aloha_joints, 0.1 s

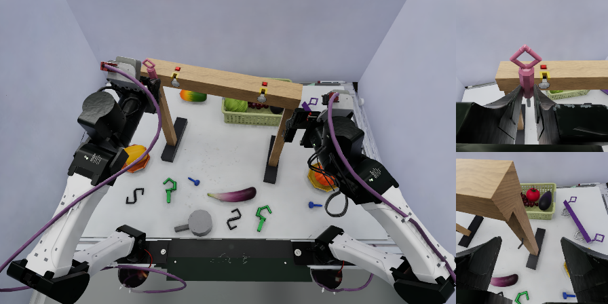R joints 37 53 69 -33 30 17, 272 -194 352, 97 10 -24, 6 -99 -14, 92. L joints -22 57 74 -11 -7 0, 323 200 449, 96 -25 9, -25 -97 1, 17. Camera -172 21 944, 51 -1 -86, 0 -100 1
[-0.392, 0.999, 1.289, -0.196, -0.130, 0.004, 0.19, 0.653, 0.919, 1.203, -0.572, 0.532, 0.300, 1.00]

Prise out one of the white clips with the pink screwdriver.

[-0.508, 1.155, 1.614, -0.391, -0.295, 0.017, 0.00, 0.653, 0.919, 1.203, -0.572, 0.532, 0.300, 1.00]
